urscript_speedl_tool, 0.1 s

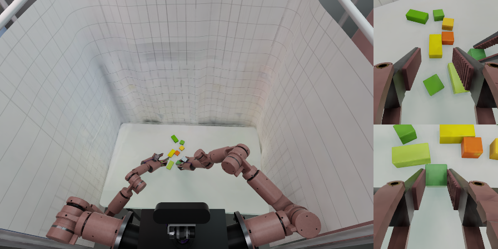R -62 1307 569, -51 78 36, 58 0 82, 27. L -157 1263 593, 44 65 62, 82 0 -57, 42. Camera 1340, -1 83 55, 100 1 0

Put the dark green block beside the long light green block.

speedl(in_tool([-0.021, 0.011, 0.037, -0.01, 0.02, 0.00]), a=5) # right
rq_move(206) # right
speedl(in_tool([0.000, 0.000, 0.000, 0.00, 0.00, 0.00]), a=5) # left
rq_move(120) # left
